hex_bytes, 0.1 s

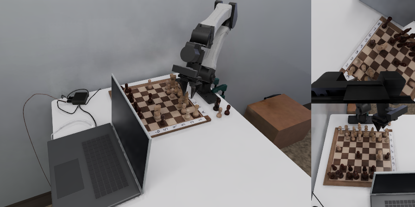R 141 543 746, -23 91 -35, -85 -1 53, 33. Camera 644, 0 62 78, 100 0 0

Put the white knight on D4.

8D58B387D76E7F291F8DE
